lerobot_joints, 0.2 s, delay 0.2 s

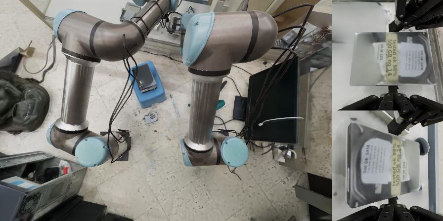R joints 93 -42 98 -185 -97 103, 775 -140 69, 64 -9 -77, 75 -18 64, 0. L joints 66 -28 47 -113 -108 -101, 810 -18 69, -7 -31 -95, -97 22 0, 1. Camera 78 -10 838, 16 0 -99, 0 -100 0
{"right_j1.pos": 92.9, "right_j2.pos": -42.2, "right_j3.pos": 98.0, "right_j4.pos": -185.1, "right_j5.pos": -96.8, "right_j6.pos": 102.6, "right_grip.pos": 0, "left_j1.pos": 66.5, "left_j2.pos": -27.8, "left_j3.pos": 47.3, "left_j4.pos": -113.2, "left_j5.pos": -108.1, "left_j6.pos": -101.0, "left_grip.pos": 1}

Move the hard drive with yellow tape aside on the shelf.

{"right_j1.pos": 90.8, "right_j2.pos": -38.0, "right_j3.pos": 98.5, "right_j4.pos": -190.3, "right_j5.pos": -94.8, "right_j6.pos": 100.8, "right_grip.pos": 0, "left_j1.pos": 64.5, "left_j2.pos": -24.0, "left_j3.pos": 46.4, "left_j4.pos": -116.6, "left_j5.pos": -108.4, "left_j6.pos": -102.6, "left_grip.pos": 0}
